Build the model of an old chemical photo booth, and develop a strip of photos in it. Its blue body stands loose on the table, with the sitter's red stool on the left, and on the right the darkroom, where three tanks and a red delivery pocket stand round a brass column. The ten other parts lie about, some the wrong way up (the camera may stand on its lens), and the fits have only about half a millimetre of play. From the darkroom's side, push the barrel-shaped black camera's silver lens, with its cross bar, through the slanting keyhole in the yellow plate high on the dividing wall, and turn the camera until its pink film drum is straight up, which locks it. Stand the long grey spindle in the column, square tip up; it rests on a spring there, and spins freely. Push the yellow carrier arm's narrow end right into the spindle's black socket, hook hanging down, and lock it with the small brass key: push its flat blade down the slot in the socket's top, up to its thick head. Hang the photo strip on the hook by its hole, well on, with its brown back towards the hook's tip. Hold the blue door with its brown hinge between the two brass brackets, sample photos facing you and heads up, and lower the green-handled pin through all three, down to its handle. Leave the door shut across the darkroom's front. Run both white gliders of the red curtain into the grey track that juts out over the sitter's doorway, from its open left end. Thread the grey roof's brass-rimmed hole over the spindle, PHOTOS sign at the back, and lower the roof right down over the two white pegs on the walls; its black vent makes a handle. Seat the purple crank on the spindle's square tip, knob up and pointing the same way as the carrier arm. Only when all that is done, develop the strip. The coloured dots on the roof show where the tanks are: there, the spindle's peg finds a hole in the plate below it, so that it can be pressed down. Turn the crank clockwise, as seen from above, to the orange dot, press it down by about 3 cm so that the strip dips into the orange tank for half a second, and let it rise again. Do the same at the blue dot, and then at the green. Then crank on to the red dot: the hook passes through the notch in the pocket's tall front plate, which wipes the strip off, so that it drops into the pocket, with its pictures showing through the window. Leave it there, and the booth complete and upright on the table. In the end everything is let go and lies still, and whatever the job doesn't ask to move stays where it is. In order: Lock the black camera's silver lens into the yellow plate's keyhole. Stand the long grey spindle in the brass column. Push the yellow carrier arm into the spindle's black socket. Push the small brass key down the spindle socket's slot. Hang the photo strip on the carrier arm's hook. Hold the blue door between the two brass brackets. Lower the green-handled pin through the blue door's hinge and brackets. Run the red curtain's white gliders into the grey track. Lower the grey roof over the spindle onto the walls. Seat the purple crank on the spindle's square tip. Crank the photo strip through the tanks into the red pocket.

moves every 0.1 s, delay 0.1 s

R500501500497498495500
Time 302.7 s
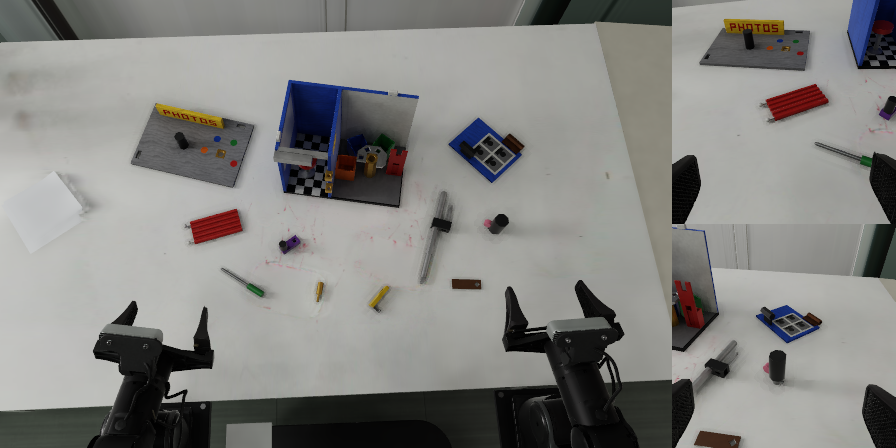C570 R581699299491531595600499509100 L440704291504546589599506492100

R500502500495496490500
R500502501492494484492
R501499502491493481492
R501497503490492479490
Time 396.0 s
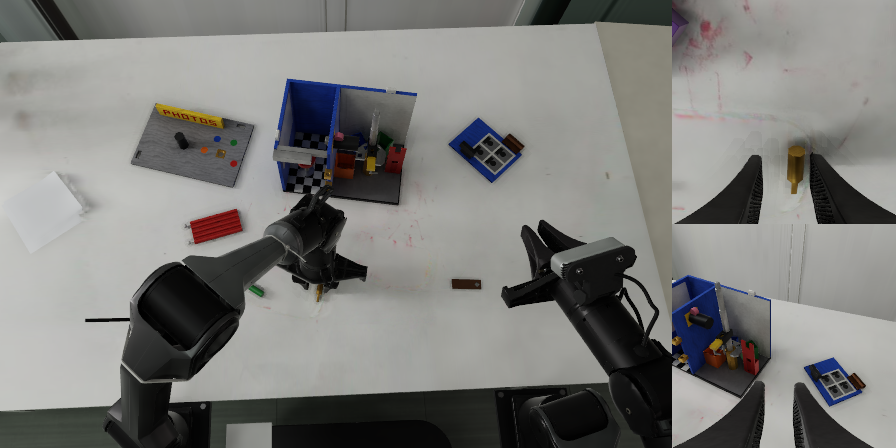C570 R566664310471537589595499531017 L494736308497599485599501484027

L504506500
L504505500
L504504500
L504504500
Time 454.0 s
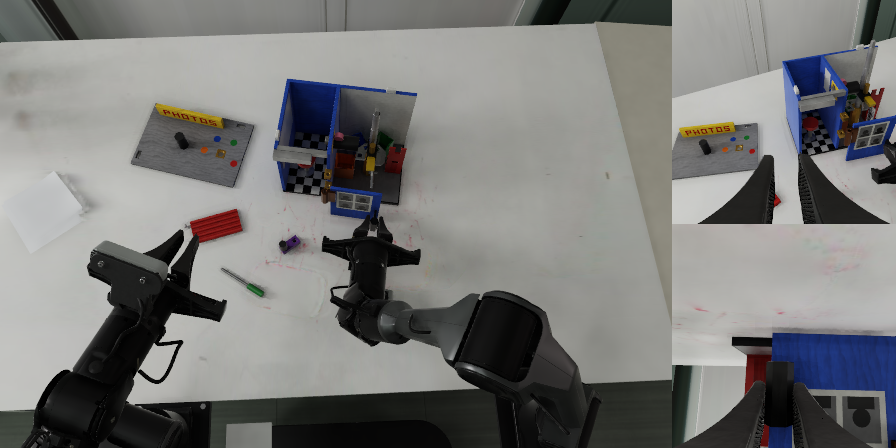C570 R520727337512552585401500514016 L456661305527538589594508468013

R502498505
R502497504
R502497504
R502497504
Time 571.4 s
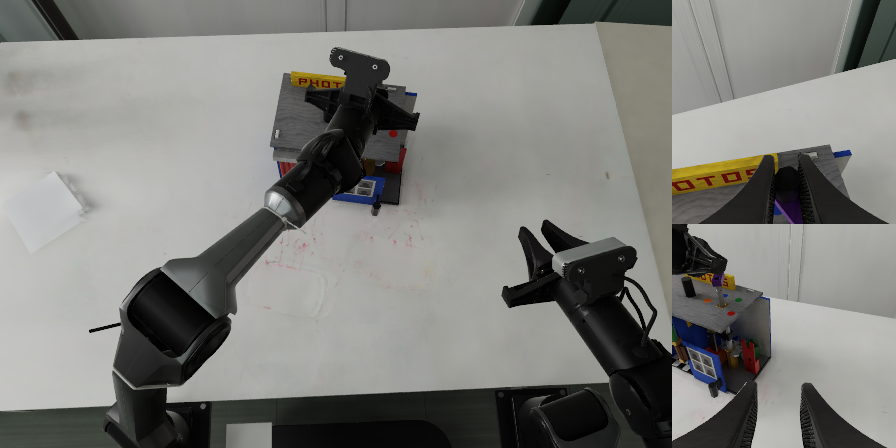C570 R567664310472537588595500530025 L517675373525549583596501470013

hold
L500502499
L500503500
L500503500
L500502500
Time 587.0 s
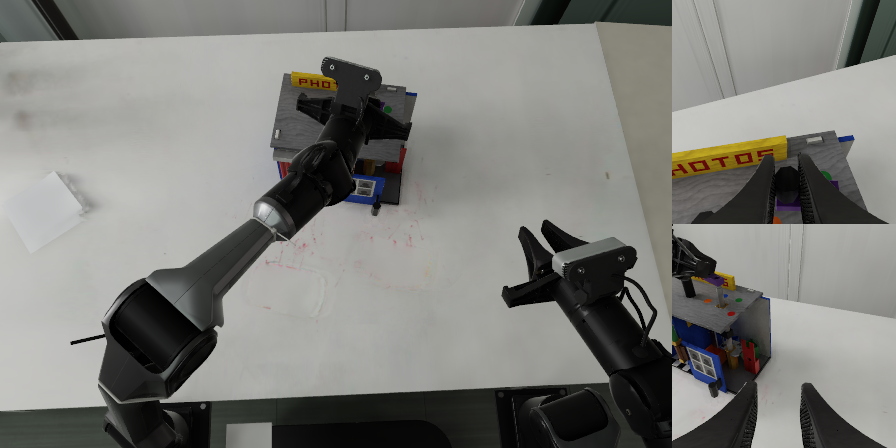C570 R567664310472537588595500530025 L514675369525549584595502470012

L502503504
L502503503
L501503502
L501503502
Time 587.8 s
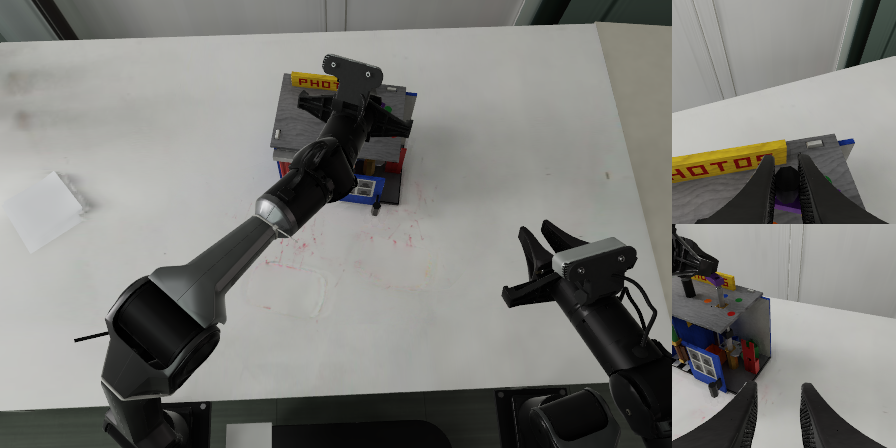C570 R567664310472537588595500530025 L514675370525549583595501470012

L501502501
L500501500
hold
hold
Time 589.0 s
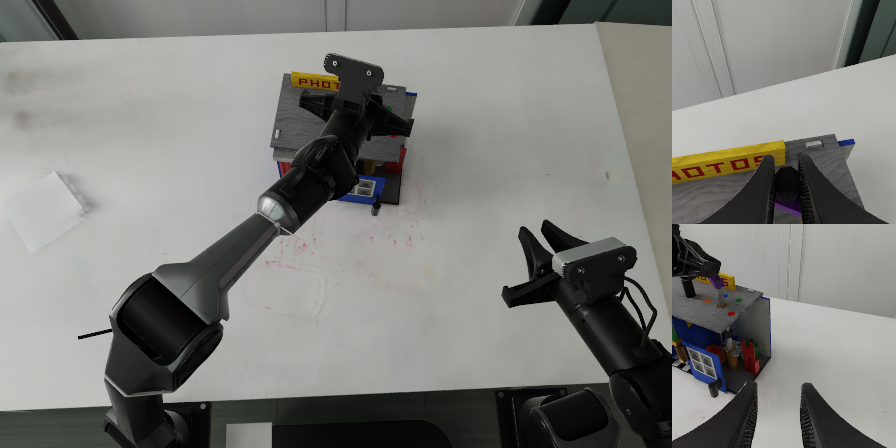C570 R567664310472537588595500530025 L515676371525550583595501470012

L502499503
L502499502
L502499502
L502499502
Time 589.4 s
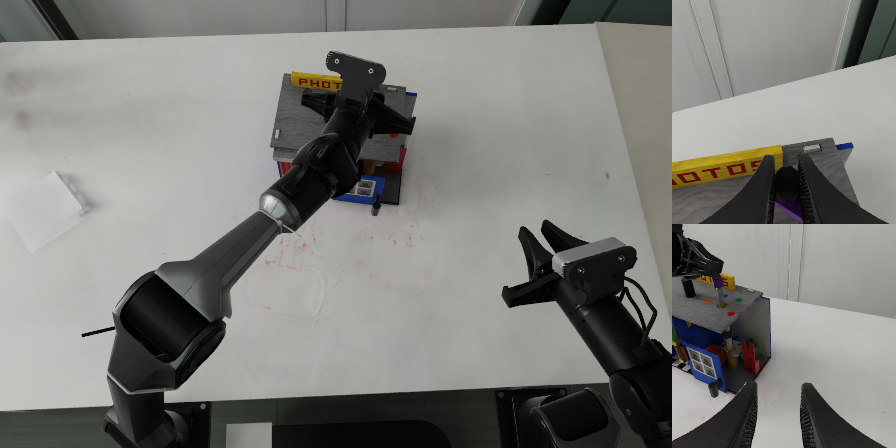C570 R567664310472537588595500530025 L515676371526549583595501470012

L502500501
L501500501
L501501501
L502501501
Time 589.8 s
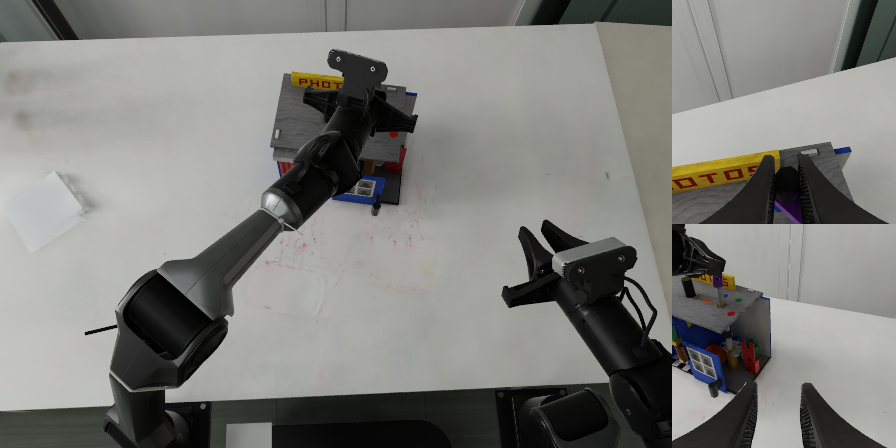C570 R567664310472537588595500530025 L516676372526549583595500470012

L502501501
hold
hold
L498501500
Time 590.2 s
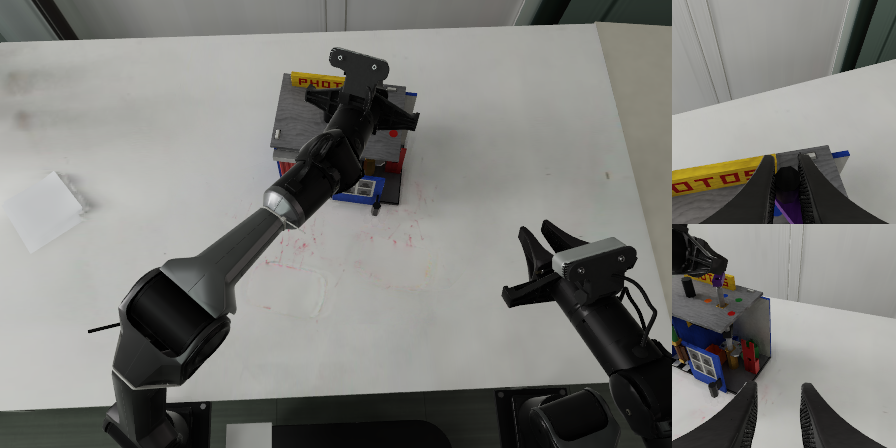C570 R567664310472537588595500530025 L517676373527549583595500470012

L498501500
hold
hold
hold
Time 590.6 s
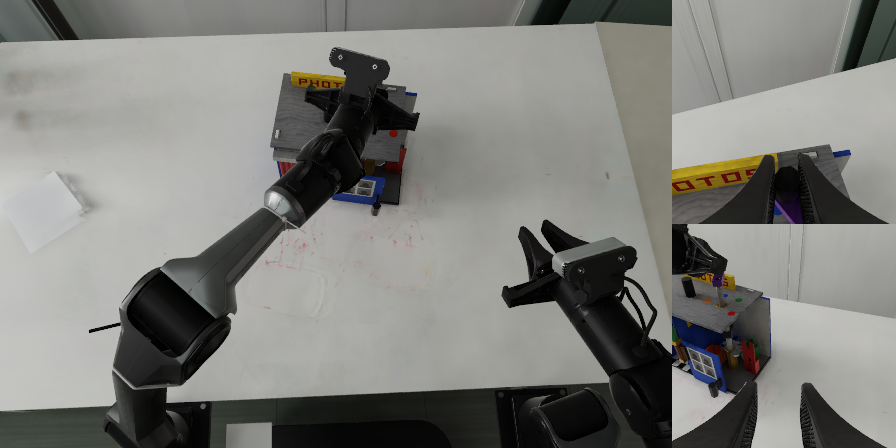C570 R567664310472537588595500530025 L517676373526549583595500470012

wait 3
L500502500
L500503500
L500504500
L500505499
L500506499
L500506499
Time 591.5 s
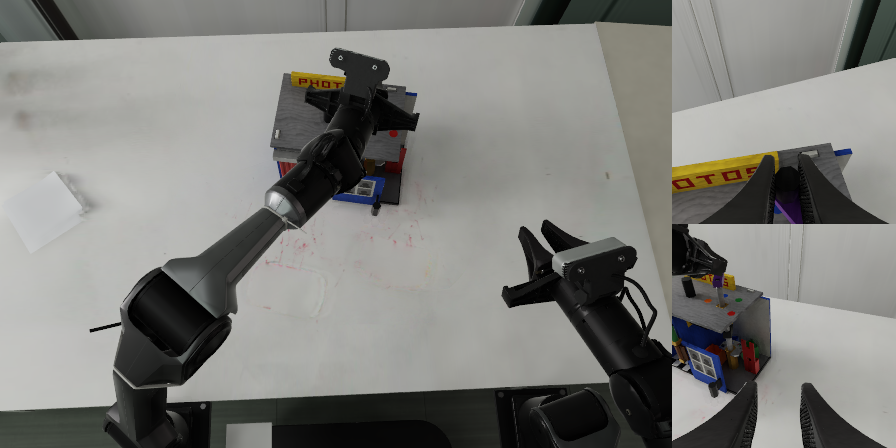C570 R567664310472537588595500530025 L516676373525550583596500471012

L501507500
L502508500
L502511500
L502515500
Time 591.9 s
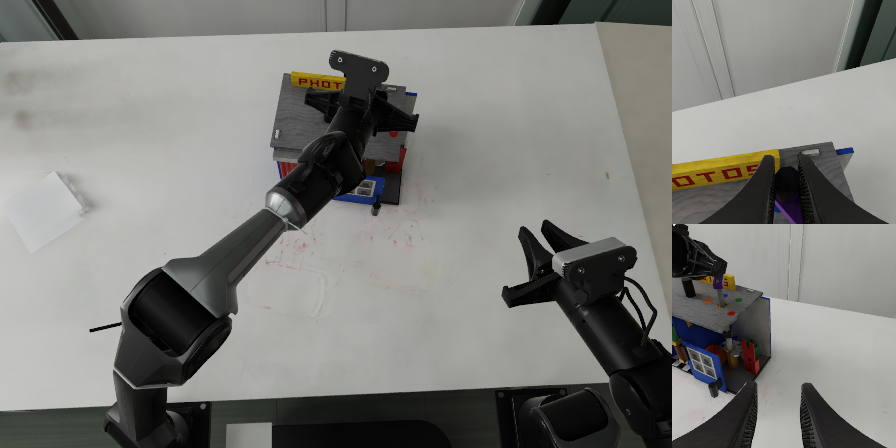C570 R567664310472537588595500530025 L516677373525549584596500471012

L501518500
L501518499
L501516499
L501515499
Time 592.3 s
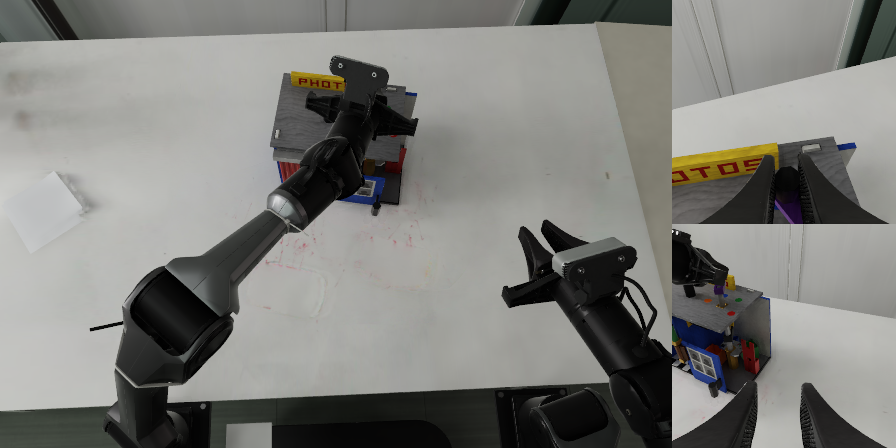C570 R567664310472537588595500530025 L516680373525549584596500471012

L502515499
L501516498
L501515498
L501513498
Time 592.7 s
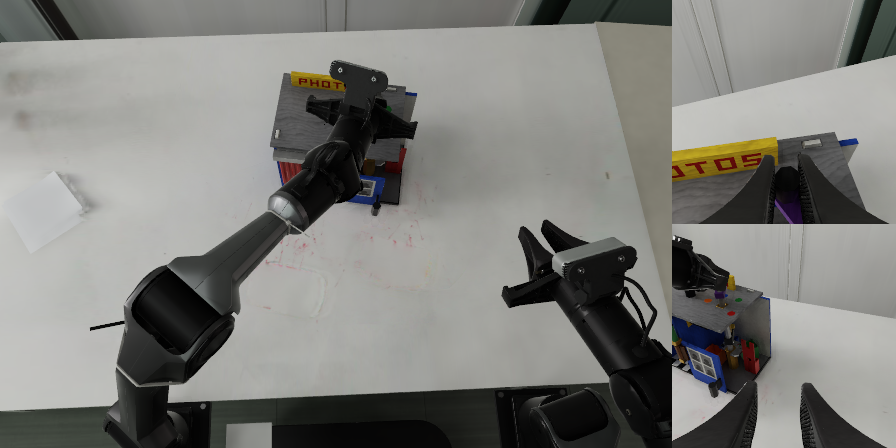C570 R567664310472537588595500530025 L517682373525548584596500471012

L501510499
L501509499
L501509499
L502509498
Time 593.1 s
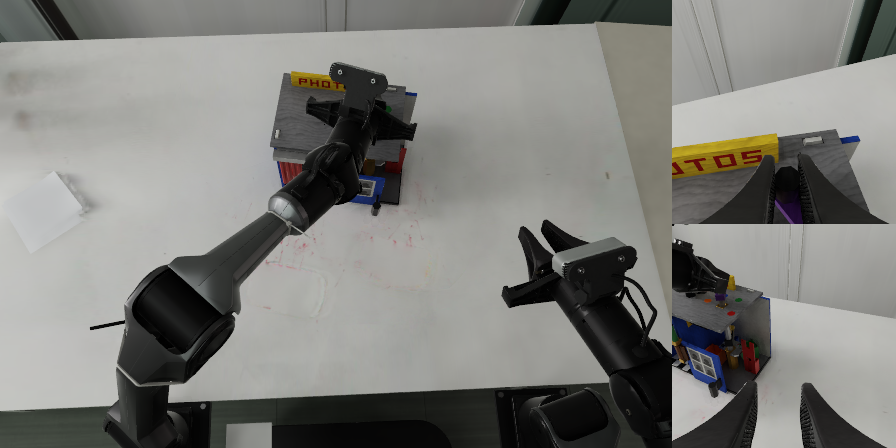C570 R567664310472537588595500530025 L517683373525548584596500471012

L501507498
L501504499
hold
hold
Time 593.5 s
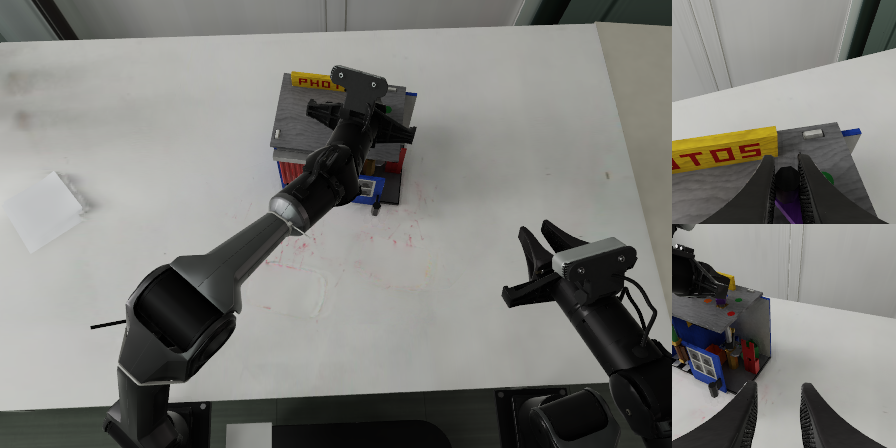C570 R567664310472537588595500530025 L517684372525549583596501470012

hold
L500495499
L500489499
L499485499
L499481500
L499477500
L498475500
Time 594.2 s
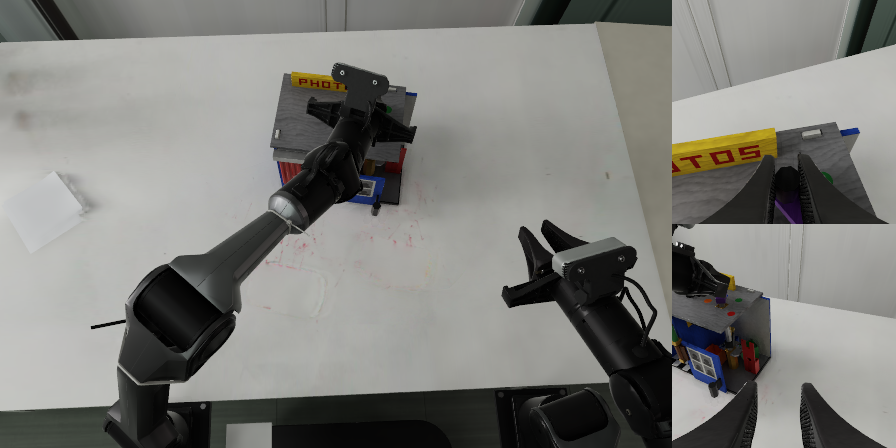C570 R567664310472537588595500530025 L517683372526550583595502469012

L498477500
L498479500
L498484500
L497487500
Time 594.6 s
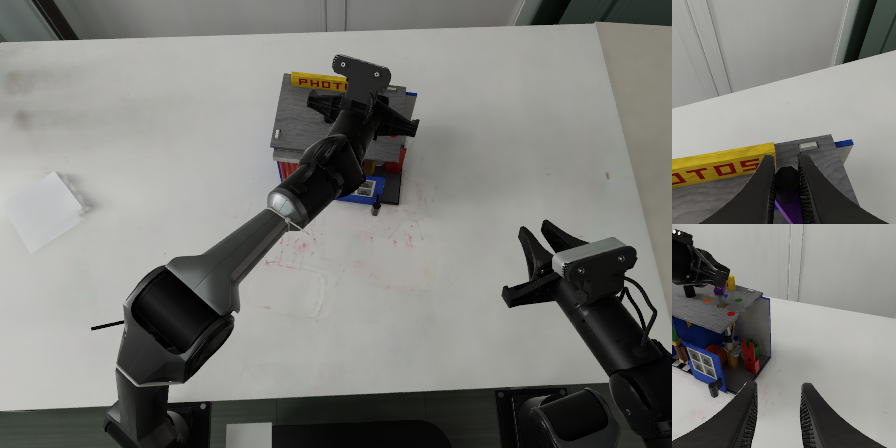C570 R567664310472537588595500530025 L517680373526550583595501469012

L497488499
L497489500
L497489500
L497489500
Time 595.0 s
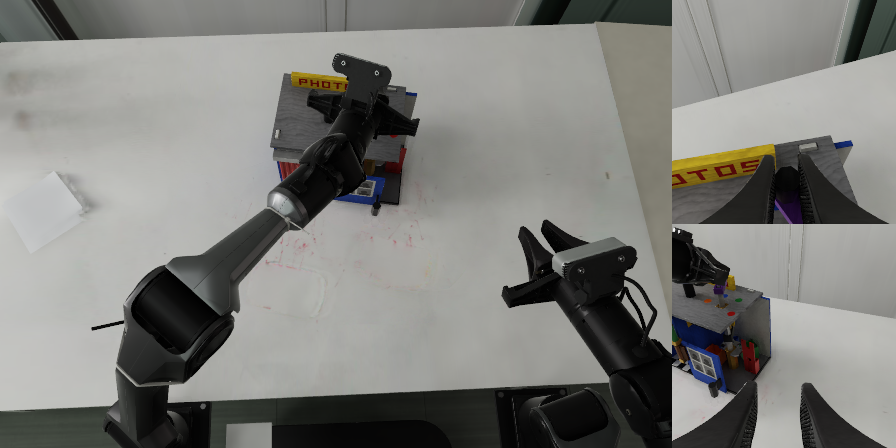C570 R567664310472537588595500530025 L517679373526550583595501469012

L498490500
L499493500
L500496500
hold
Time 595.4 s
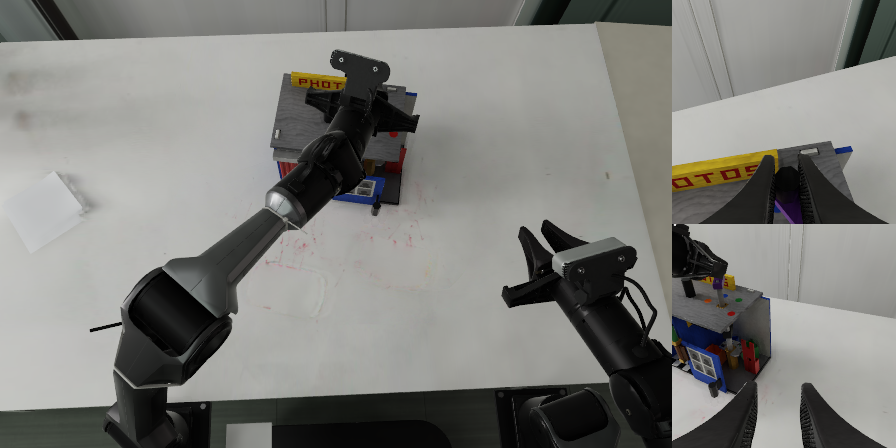C570 R567664310472537588595500530025 L517677373525550583596501471012

hold
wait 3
L502500500
L503499500
L504499501
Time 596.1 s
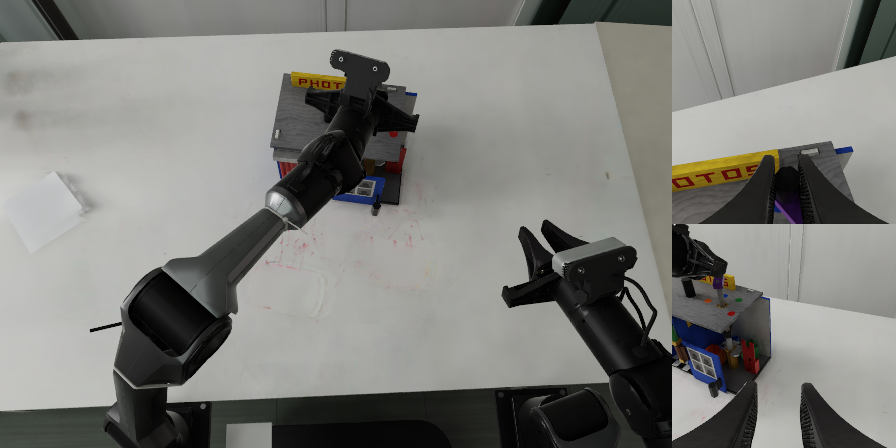C570 R567664310472537588595500530025 L516676373525550583596501471012

L504500501
L505501500
L505502500
L505502500
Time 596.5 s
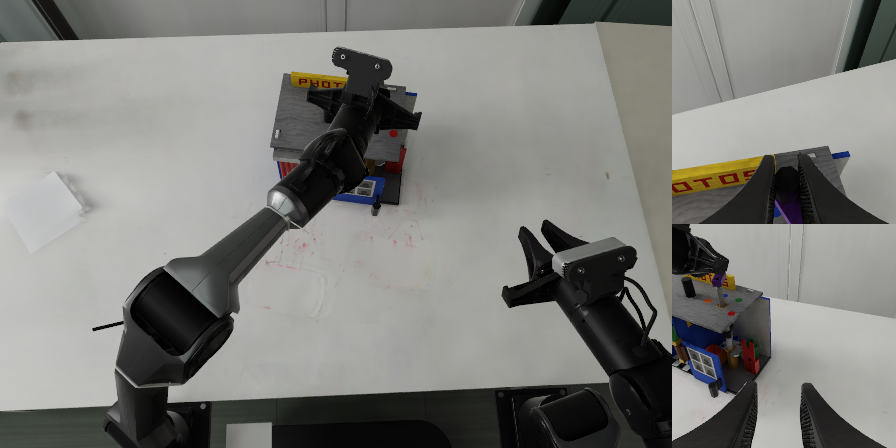C570 R567664310472537588595500530025 L517675373525549583596501471012

L505502500
L506502500
L505503500
L504503500
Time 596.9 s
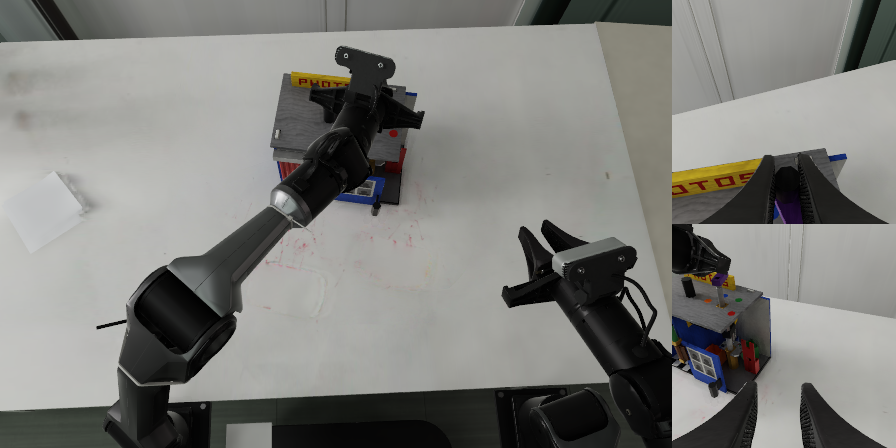C570 R567664310472537588595500530025 L518675373525549583596501471012

L503503499
L502503499
L502503499
L502503500
L502502500
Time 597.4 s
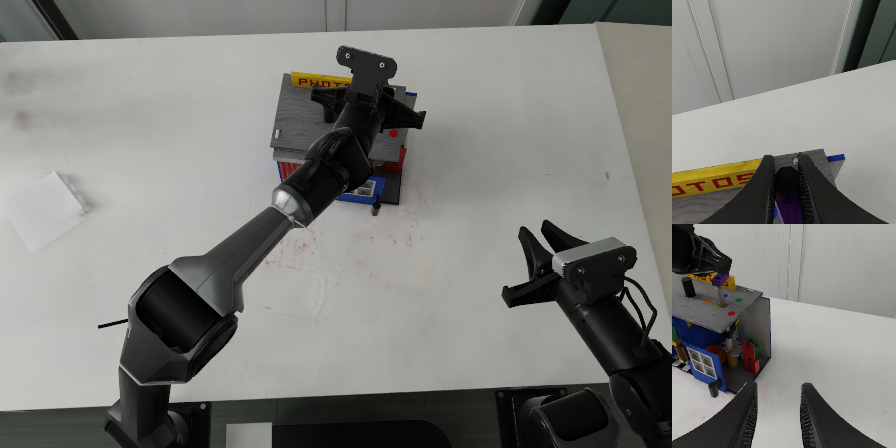C570 R567664310472537588595500530025 L519675373525549583596501471012

L501501500
hold
hold
hold
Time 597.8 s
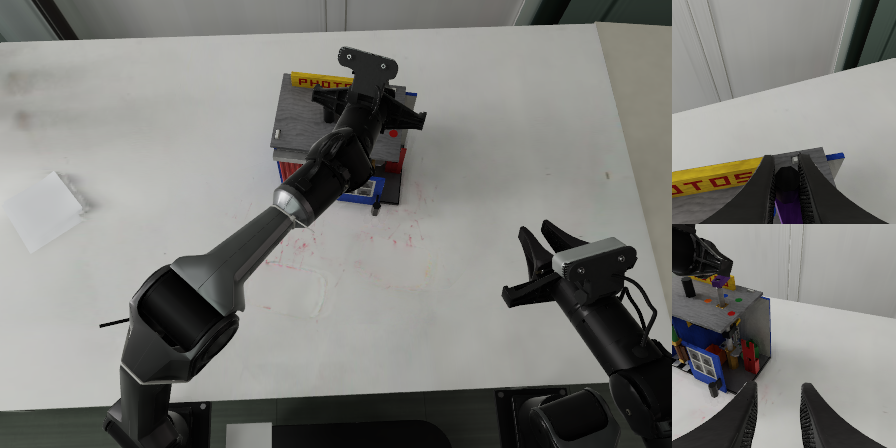C570 R567664310472537588595500530025 L519676373525550583596501471012

L501500499
L502500499
L503500499
L503499500
L504500499
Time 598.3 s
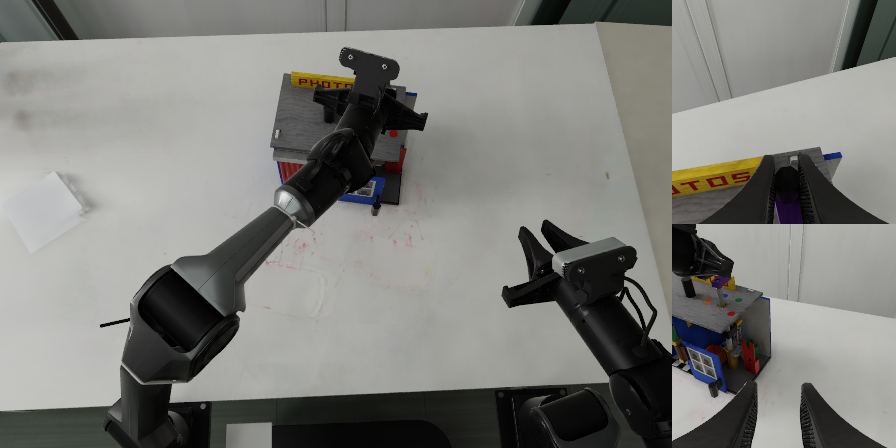C570 R567664310472537588595500530025 L520676373525550583595501470012

L504500499
L504500499
L504500499
L504500498
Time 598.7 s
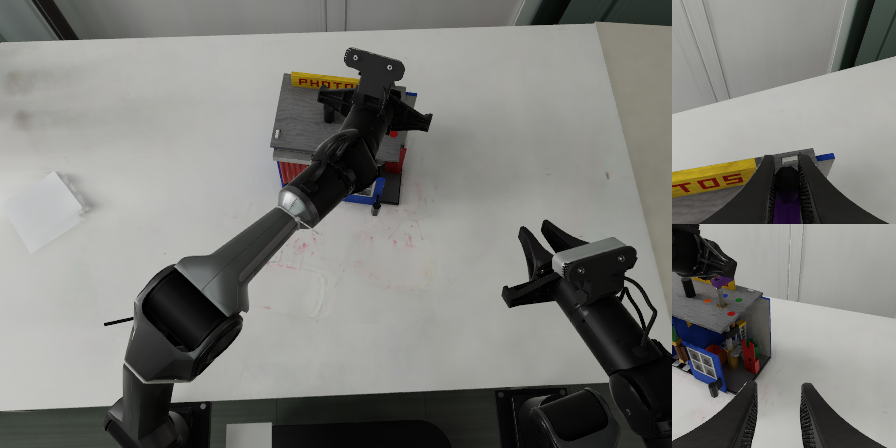C570 R567664310472537588595500530025 L521676373526549583595501470012

L504500497
L503500498
hold
hold
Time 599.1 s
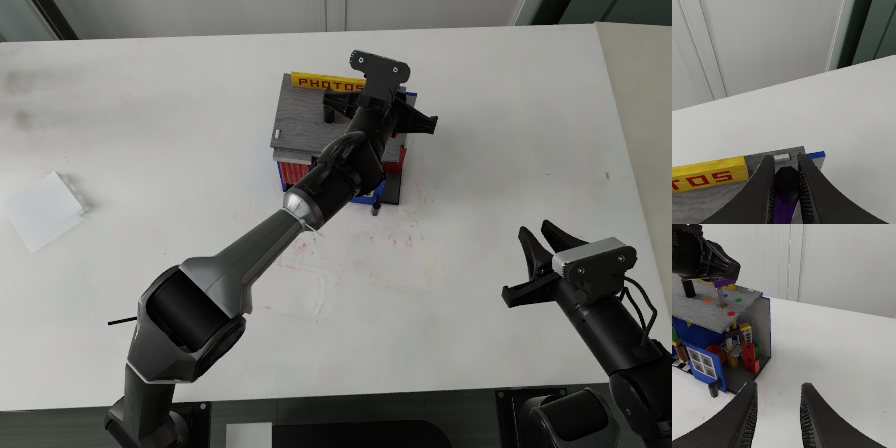C570 R567664310472537588595500530025 L523676371526550583595500470012

L498500502
L498500501
L498500501
hold
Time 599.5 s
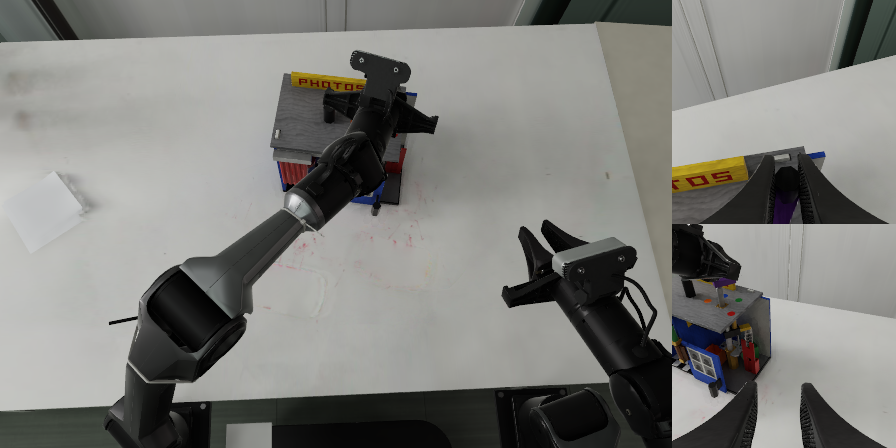C570 R567664310472537588595500530025 L523676372526550583595501470012

hold
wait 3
L500502500
L500503500
L500504500
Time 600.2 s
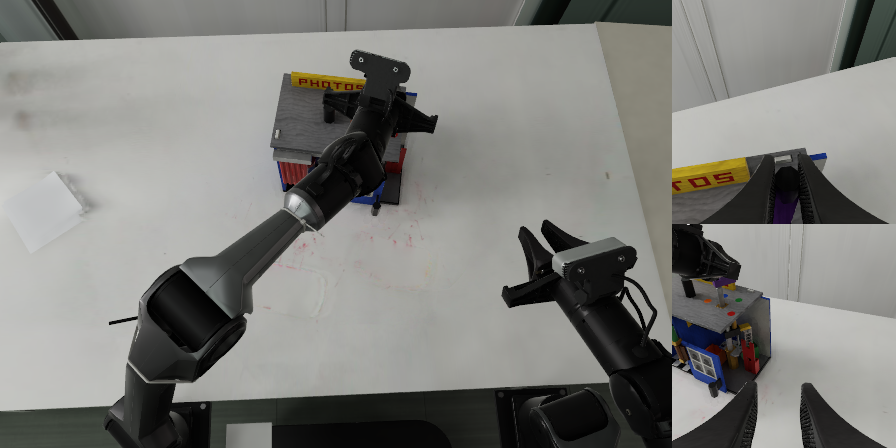C570 R567664310472537588595500530025 L523676372525549583596501471012

L500506500
L500507500
L501506500
L502507500
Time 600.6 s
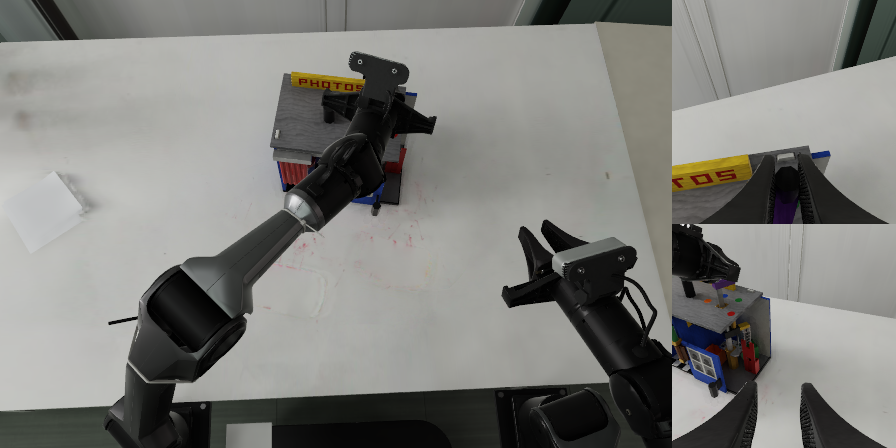C570 R567664310472537588595500530025 L522677372524549583596501471012

L502508500
L502512500
L502514500
L502516500
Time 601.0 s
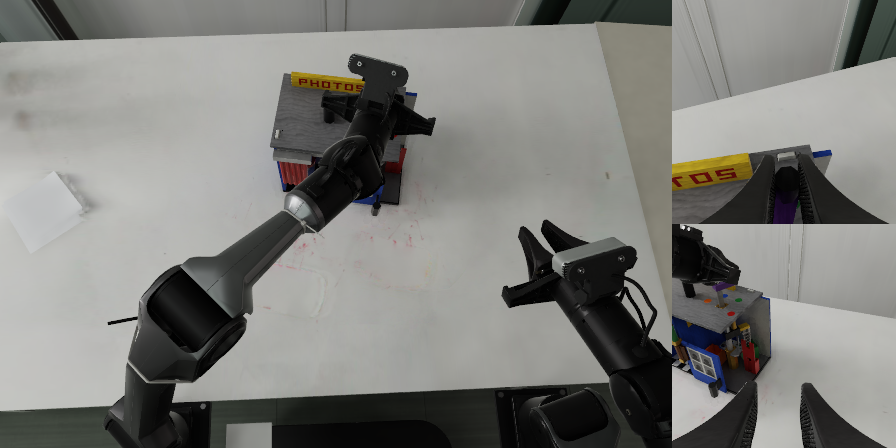C570 R567664310472537588595500530025 L522678372524549584596501471012

L503516500
L502514500
L502514499
L502515499
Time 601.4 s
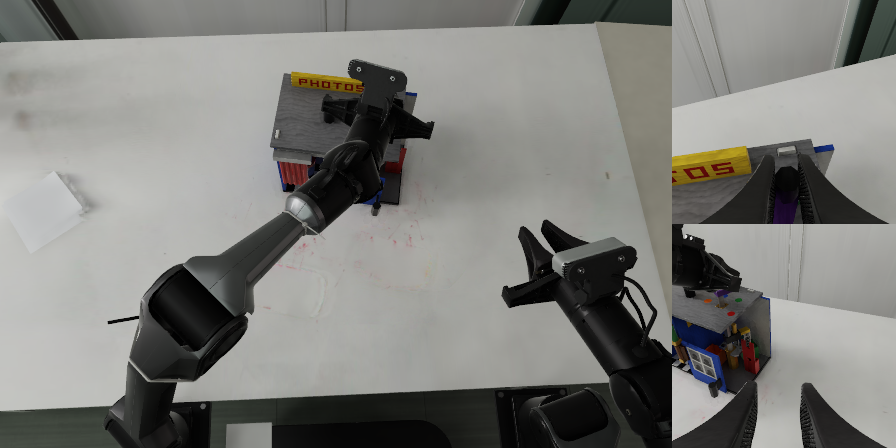C570 R567664310472537588595500530025 L522680372524549584596501471012

L502516499
L502514499
L502511499
L502509499
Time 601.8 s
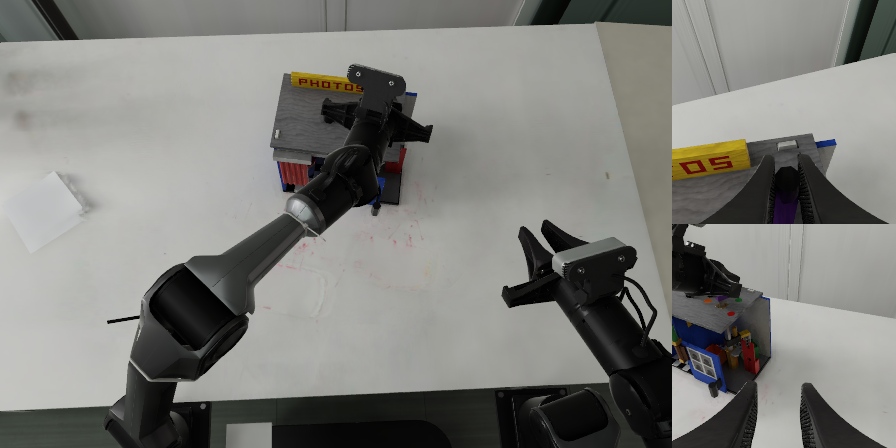C570 R567664310472537588595500530025 L522683372525548584596501471012

L502508499
L502508499
L502508499
L502507499
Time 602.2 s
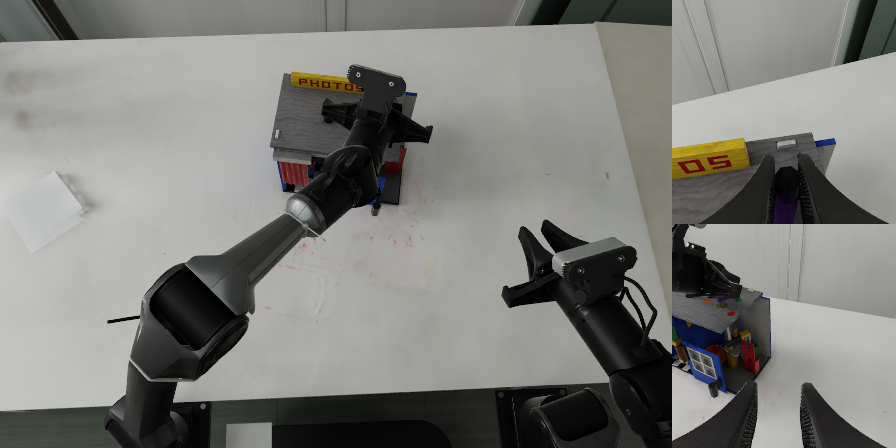C570 R567664310472537588595500530025 L522683372525548584596501471012

L501506500
L501503500
hold
hold
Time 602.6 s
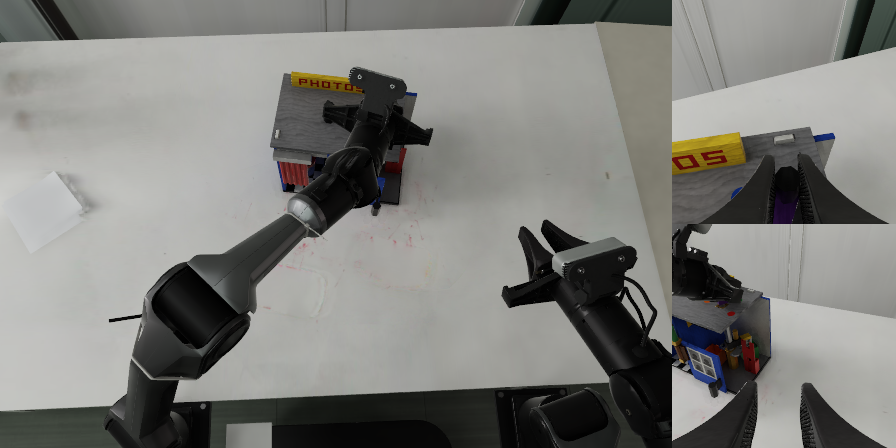C570 R567664310472537588595500530025 L523685372525549583596501471012

hold
L499495500
L498489500
L498485500
L498480500
L497477500
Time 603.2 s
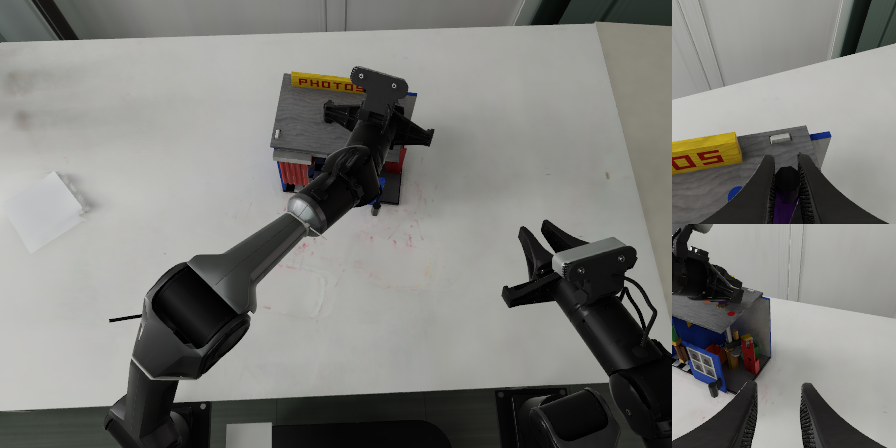C570 R567664310472537588595500530025 L523684372526550583595501469012

L497475501
L496477501
L497480501
L497483501
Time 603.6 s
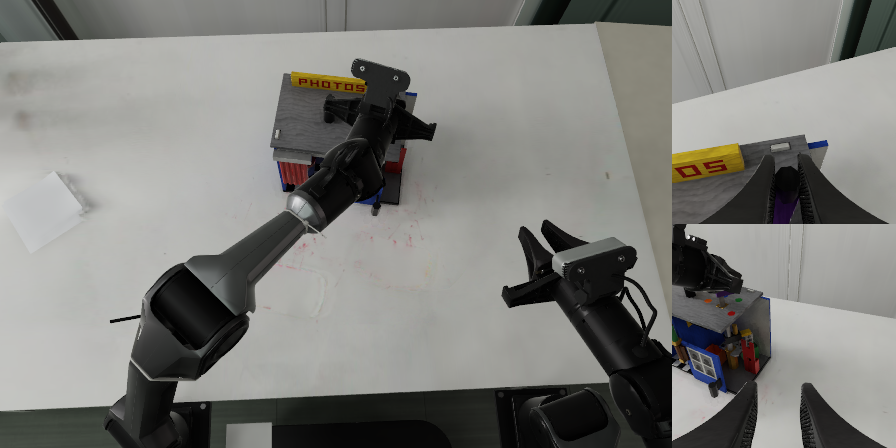C570 R567664310472537588595500530025 L523680372526551582595501470012

L497486501
L497487500
L498487500
L497487500
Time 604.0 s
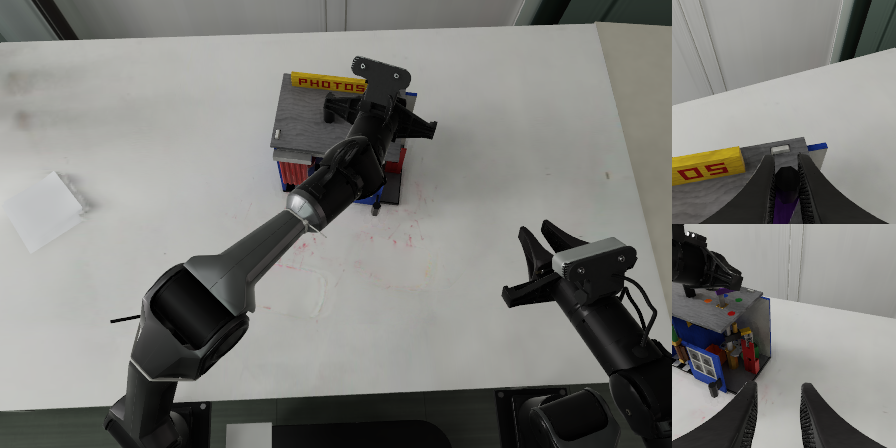C570 R567664310472537588595500530025 L523680372526551582595501470012

L497488501
L497490501
L498494500
L499498500
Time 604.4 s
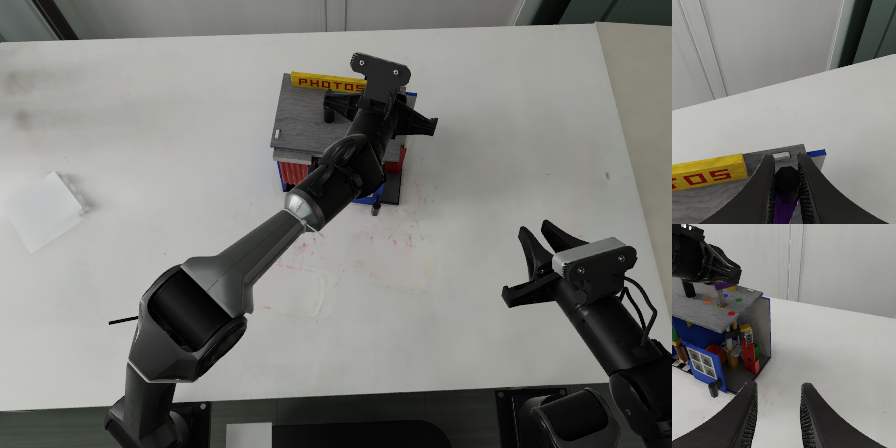C570 R567664310472537588595500530025 L523677372526549583595501470012

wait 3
L500499499
L501498499
L501497498
L502497498
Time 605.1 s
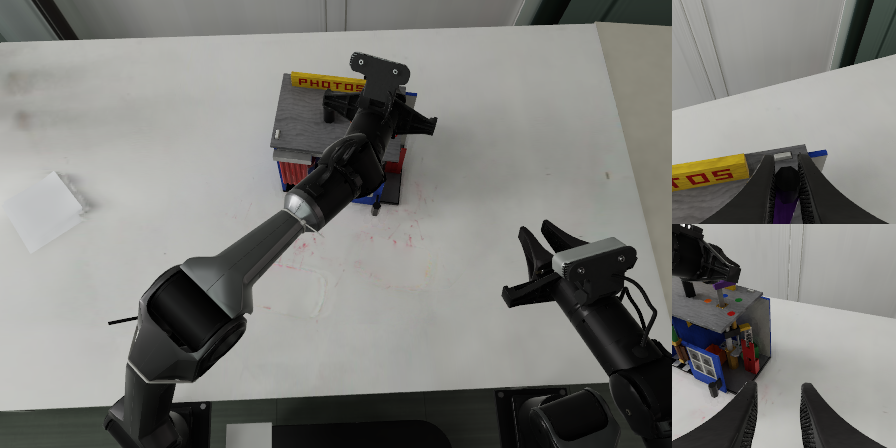C570 R567664310472537588595500530025 L523677372525550583596501470012

L503497497
L503496496
L504497495
L504498494
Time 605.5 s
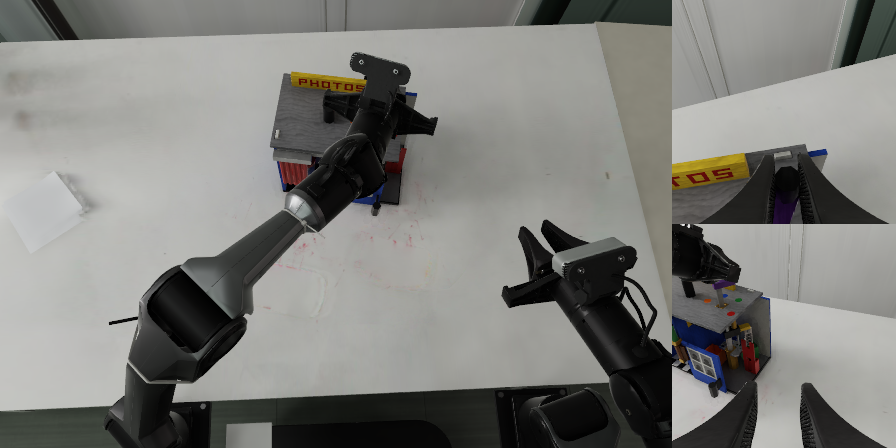C570 R567664310472537588595500530025 L523677371525550583596501471012

L503498495
L502498497
L501498498
L500498499
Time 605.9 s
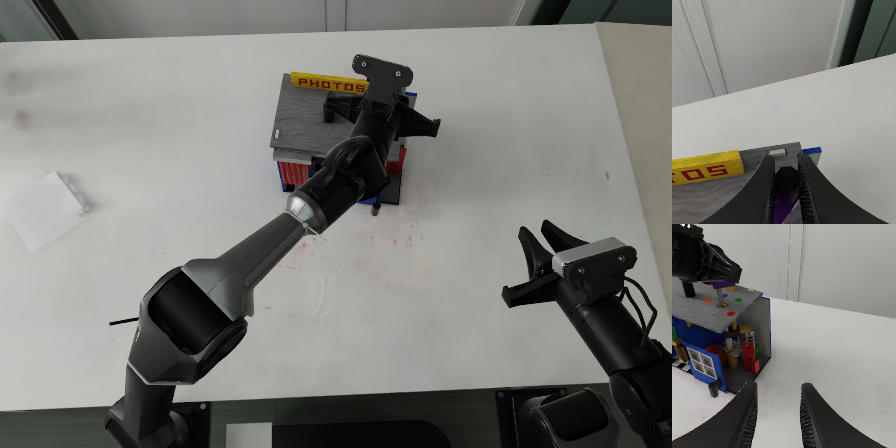C570 R567664310472537588595500530025 L524676370525550583596500471012

L500499499
L500498499
L500499499
L501500499
hold
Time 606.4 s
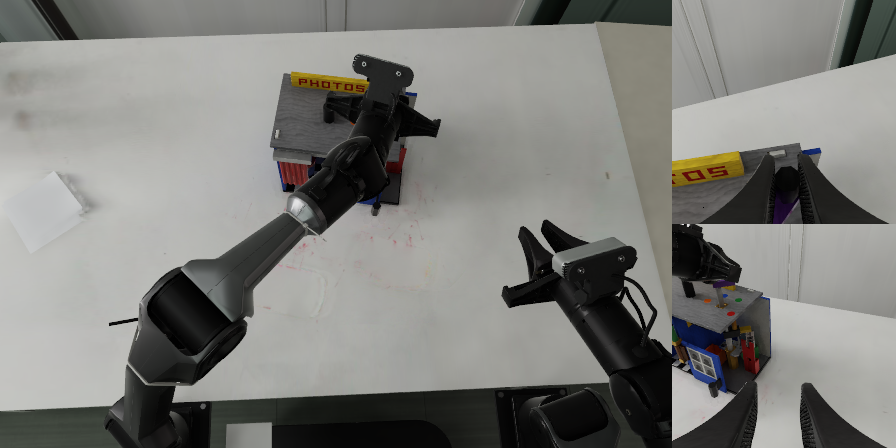C570 R567664310472537588595500530025 L524676370525550583596501471012

hold
hold
L501501498
L502501497
L502501496
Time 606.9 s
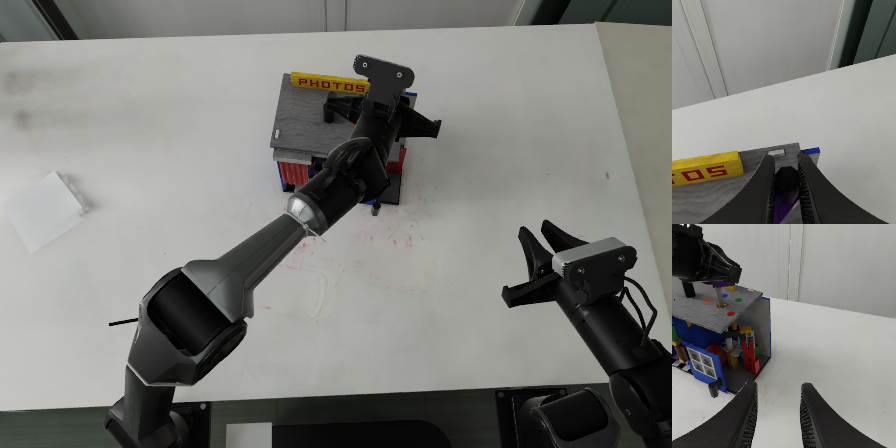C570 R567664310472537588595500530025 L524676370525549583596501470012

L501501496
L501501496
L501501496
L500501496
